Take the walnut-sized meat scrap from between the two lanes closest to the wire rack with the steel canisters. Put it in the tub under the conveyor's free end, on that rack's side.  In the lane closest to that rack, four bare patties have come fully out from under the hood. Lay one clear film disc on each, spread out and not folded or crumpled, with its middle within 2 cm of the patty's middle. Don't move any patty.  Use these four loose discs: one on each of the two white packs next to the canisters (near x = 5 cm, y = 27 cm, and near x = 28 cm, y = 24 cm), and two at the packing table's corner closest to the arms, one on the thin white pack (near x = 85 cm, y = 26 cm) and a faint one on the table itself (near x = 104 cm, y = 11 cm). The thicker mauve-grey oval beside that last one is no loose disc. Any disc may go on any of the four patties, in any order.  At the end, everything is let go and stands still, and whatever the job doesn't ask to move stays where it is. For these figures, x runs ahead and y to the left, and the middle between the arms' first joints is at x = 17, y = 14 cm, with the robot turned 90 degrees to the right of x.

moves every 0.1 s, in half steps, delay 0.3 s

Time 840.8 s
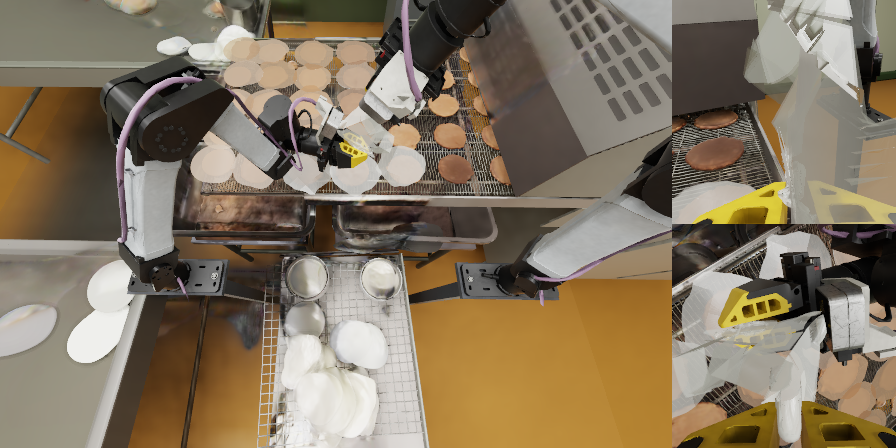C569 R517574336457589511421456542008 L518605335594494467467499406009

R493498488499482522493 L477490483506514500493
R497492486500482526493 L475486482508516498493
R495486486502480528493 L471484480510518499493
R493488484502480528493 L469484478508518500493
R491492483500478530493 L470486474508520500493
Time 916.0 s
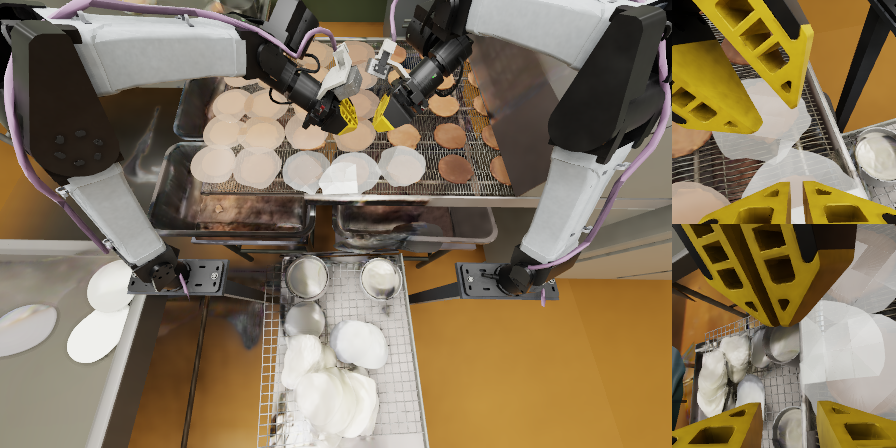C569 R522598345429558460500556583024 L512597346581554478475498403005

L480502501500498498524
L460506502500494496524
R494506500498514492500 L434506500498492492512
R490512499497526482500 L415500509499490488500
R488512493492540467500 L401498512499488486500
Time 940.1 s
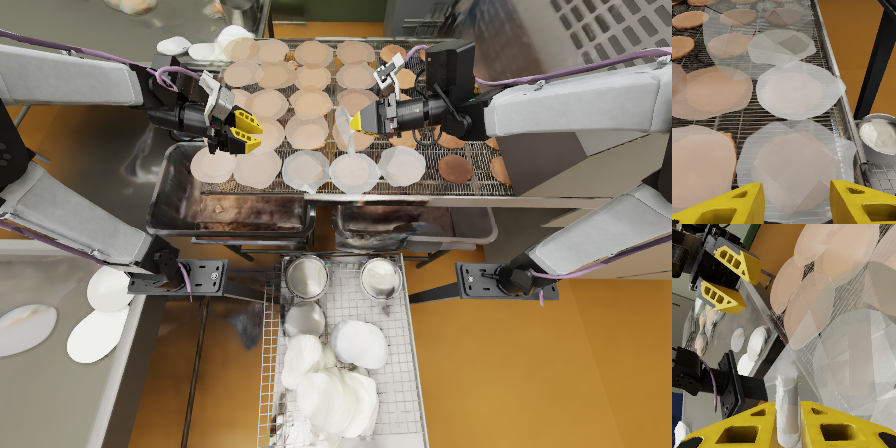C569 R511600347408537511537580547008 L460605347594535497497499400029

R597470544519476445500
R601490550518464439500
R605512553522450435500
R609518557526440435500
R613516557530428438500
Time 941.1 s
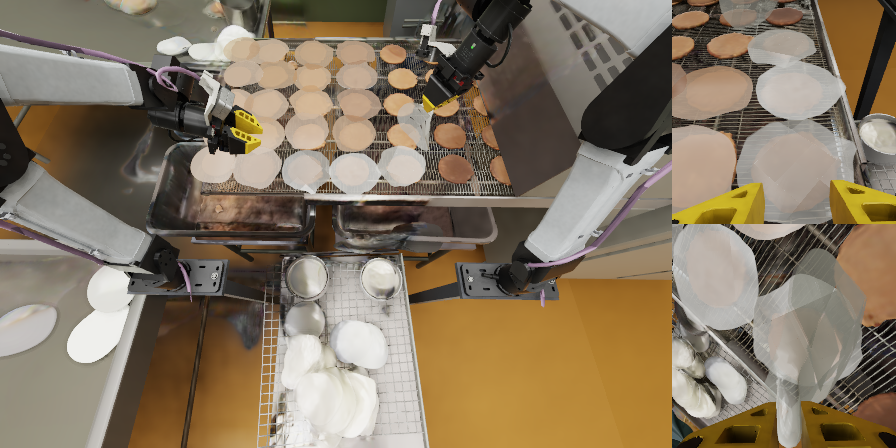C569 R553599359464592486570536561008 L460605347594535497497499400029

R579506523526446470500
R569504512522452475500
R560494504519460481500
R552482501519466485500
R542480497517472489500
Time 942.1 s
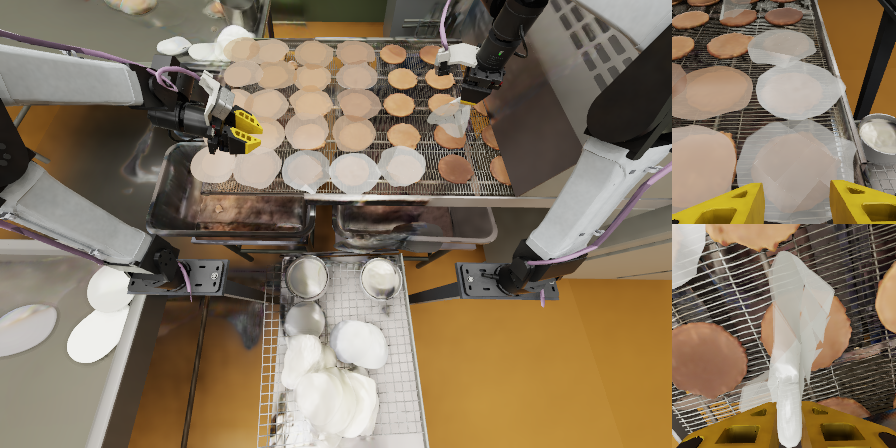C569 R577604369498600502531499595008 L460605347594535497497499400029

R509484491504496498500
R509484491504496498500
R506486492504498498500
R504492494
R504498498
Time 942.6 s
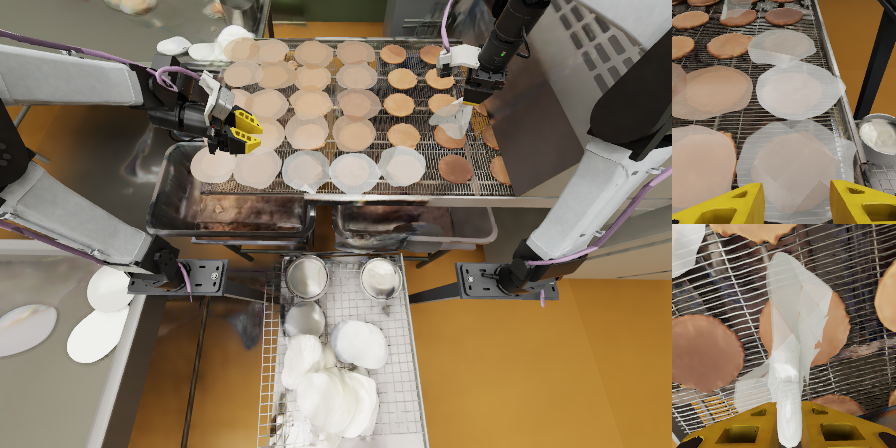C569 R578604369498600503528498596008 L460605347594535497497499400029

hold
hold
hold
hold
hold
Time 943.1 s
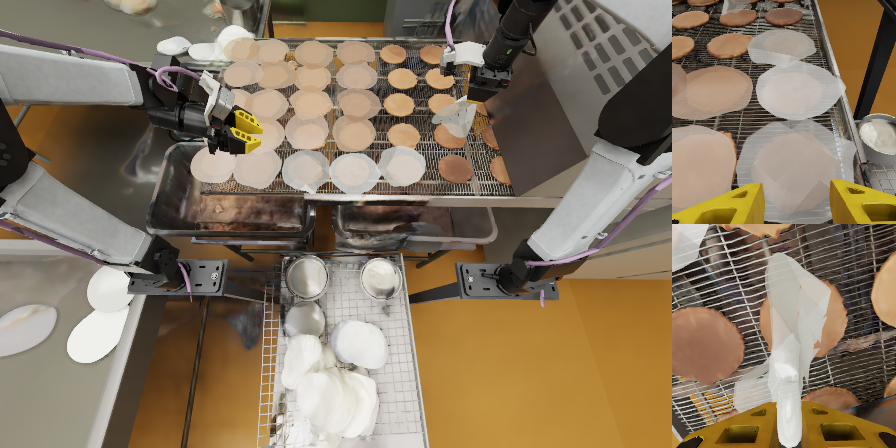C569 R579602368499600504528496596008 L460605347594535497497499400029

L529498490500494496500
L555496479500486492500
L593488448485476487500
L616486431467466482500
L624498432451458481500
L622514445445448483500
L620518471453440485500
L617524493465434488500
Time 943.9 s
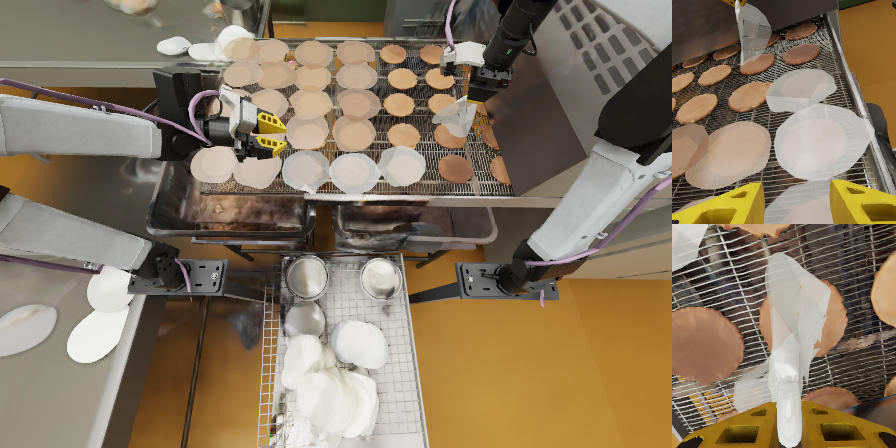C569 R579602368499600504528496596008 L478601341597522507502521402029

L611532513473430490500
L609526527485430489500
L612508541495430486500
L611496547501430484500
L609496545503432484500
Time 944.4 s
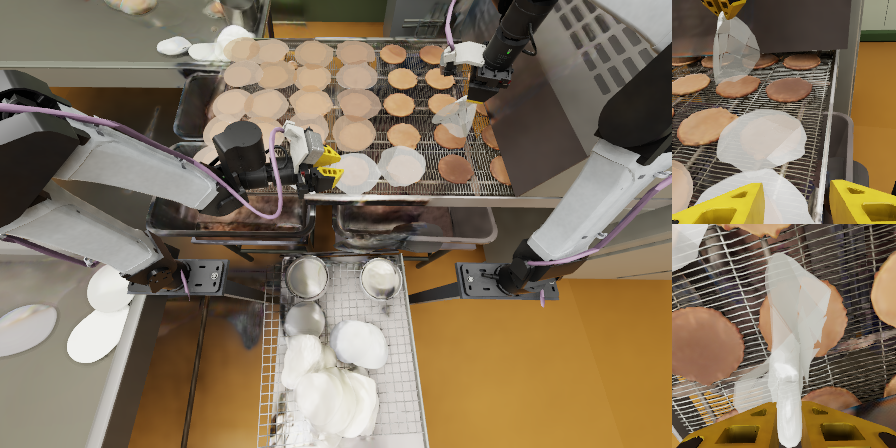C569 R579602368499600504528496596008 L506605327596516523523502403029

L608496541505434484500
L592494536507440486500
L576494531505446486500
L538494528503458490500
L511494523500470494500
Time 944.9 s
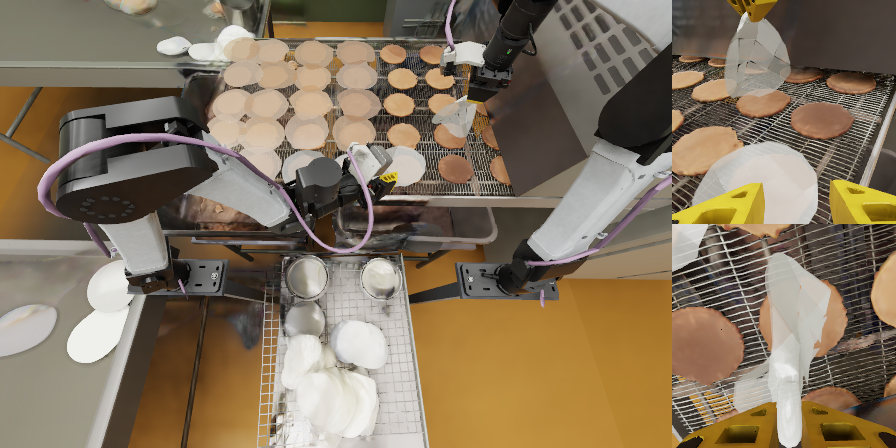C569 R579602368499600504528496596008 L534609328585511552552502415029

L495492518500480496500
L497490512500488494500
L502490508500492494500
L502490504500494494500
L502492502500494496500
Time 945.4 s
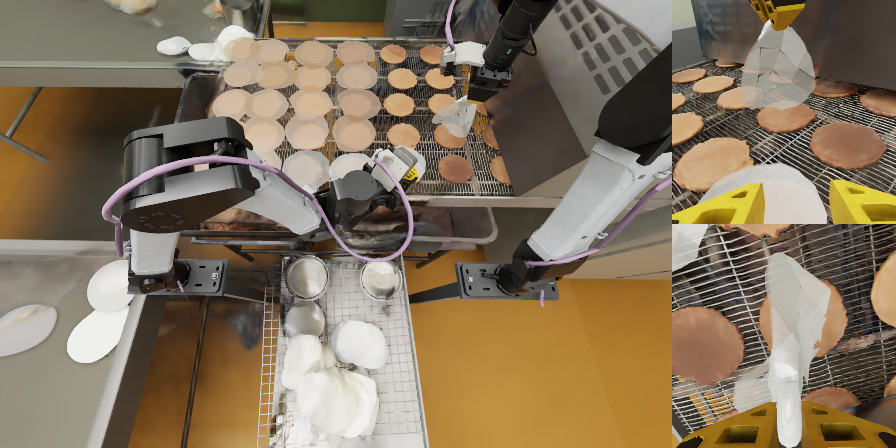C569 R579602368499600504528496596008 L541610331575507566566503425029

L502494500
L502496498
hold
hold
hold
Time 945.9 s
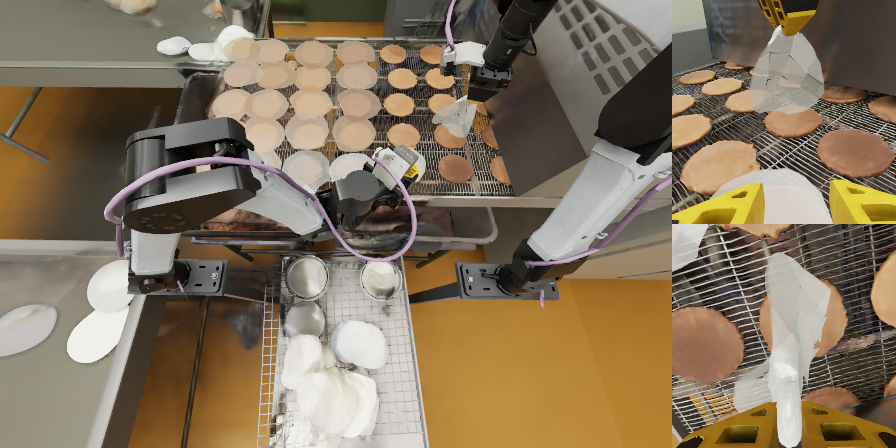C569 R579602368499600504528496596008 L541609332572506569569502428029

hold
R507506490 L482498495498512502500
R513512481 L465498490496522504500
R518518465 L445498483494532508500
R519506457 L435480486494538504500
R515498455504498500500 L435462484496540500500
R515500453 L435468478496544502500
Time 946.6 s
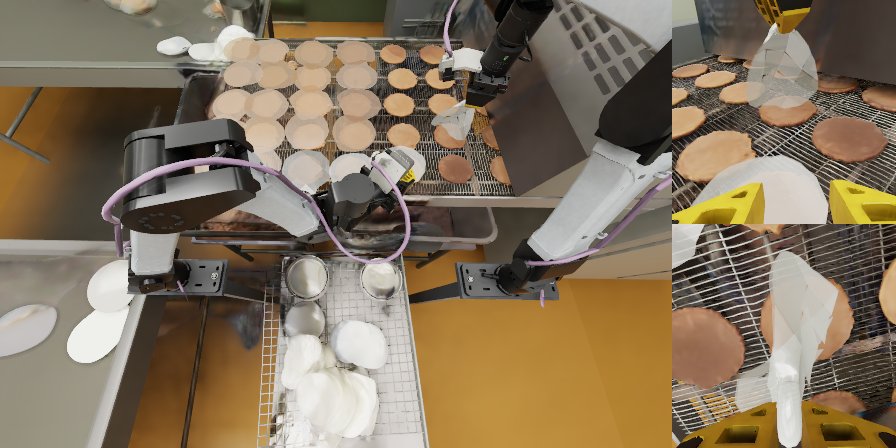C569 R580607366499600501529499596008 L537613330576511564564503423029

R511512451502496500500 L438476472496546506500
R509520448 L440480470498546506500
R505522450 L458484471500534504500
R501524450500498500500 L476490474500524504500
R497524450 L485496479502516504500
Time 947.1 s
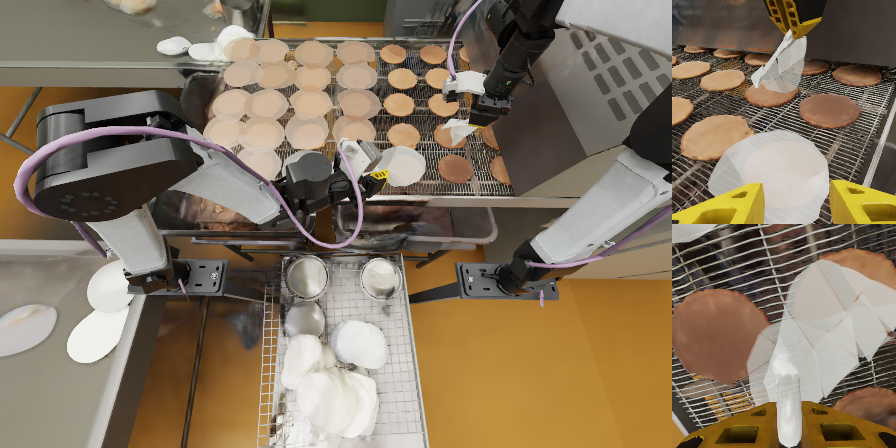C569 R582612358499600501529499596008 L526609330587514547548499412029

R495528450 L485496487502510502500
R491528449500498502500 L482494493502506502500
R487528449 L482494497
R481528451 L486492499
R477526450 L492494500
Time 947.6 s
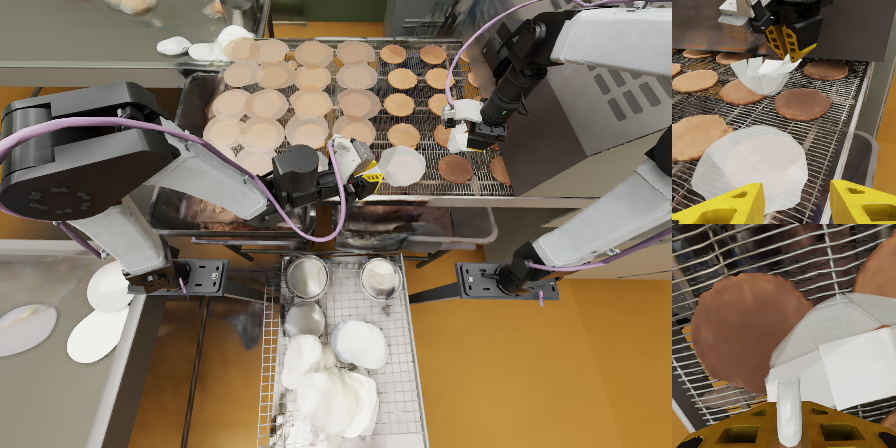C569 R584621349500600500529500596008 L524608327592516537537498407029

R477524452500500502500 L496502500
R479524455 L498504500
R479524459
R479522459
R478516463500500502500
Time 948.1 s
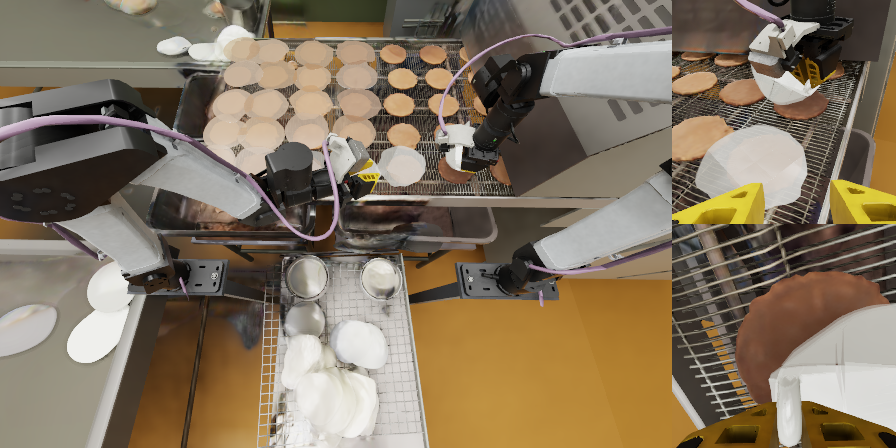C569 R582629340500600498528502596008 L522607326592516535536499407029

R478512463
R482508469
R484506473
R487504479
R487502483
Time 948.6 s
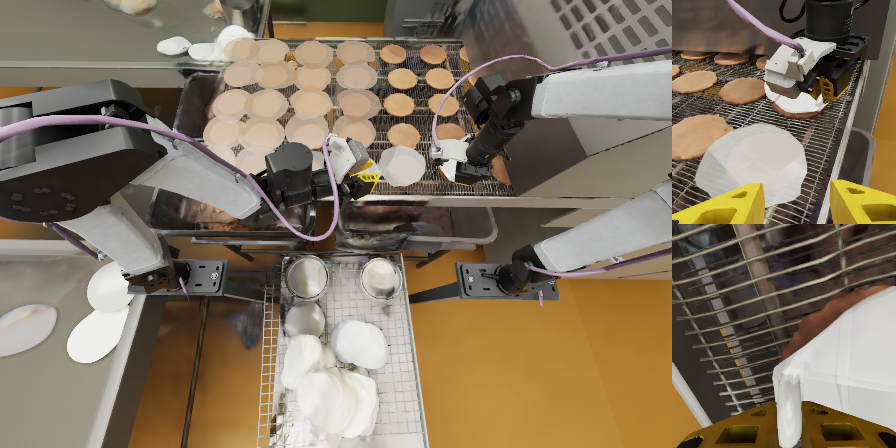C569 R580633335501600500528500596008 L522607326592516535536499407029

R487502483
R487500483
R489500487
R491500491
R494498496
